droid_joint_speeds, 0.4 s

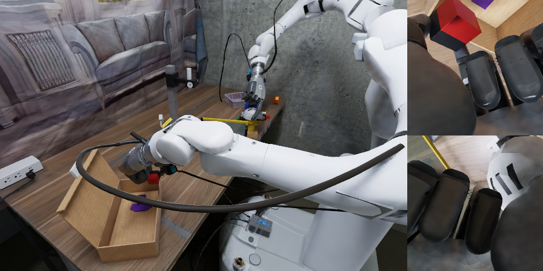R joints 61 -53 -146 -112 -79 26 -37, 382 -105 122, 36 16 -92, 37 -93 -1, 90, tips -56 -110 234, -56 -220 234, -13 -141 136, 7 -140 130, 21 -146 122. L joints 82 58 -26 -103 17 0 -36, 472 463 122, -5 -25 -97, 91 39 -15, 27, tips -59 152 218, -60 189 219, -25 149 130, -6 151 126, 10 156 118. Camera 98 807 546, 44 -74 -51, -86 -51 0

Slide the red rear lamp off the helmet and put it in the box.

[0.00, 0.00, 0.00, 0.00, 0.00, 0.00, 0.00, 0.02, 0.000, 0.000, 0.000, 0.000, 0.000, 0.000, 0.000, 0.000, 0.000, 0.000, 0.000, 0.000, 0.000, 0.000, 0.000, -0.07, -0.01, 0.02, 0.23, 0.02, 0.08, 0.05, 0.78, 0.000, 0.000, 0.000, 0.000, 0.000, 0.000, 0.000, 0.000, 0.000, 0.000, 0.000, 0.000, 0.000, 0.000, 0.000]
